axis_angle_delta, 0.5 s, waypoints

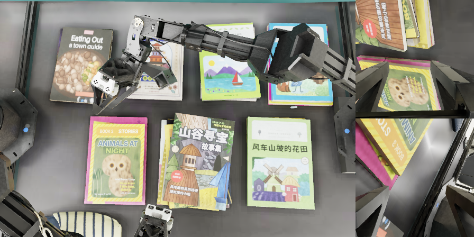R 48 184 78, -72 44 -53, -45 28 85, 59. L -205 47 106, 55 -16 -82, -80 18 -57, 43. Camera -169 0 809, 25 2 -97, 2 -100 -2

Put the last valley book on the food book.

right position: -0.4 -3.9 2.1; rotation: -0.44 -0.86 0.26 13.6; gripper: 5.3
left position: -0.4 -3.2 -1.0; rotation: -0.22 -0.93 -0.30 13.4; gripper: 4.9
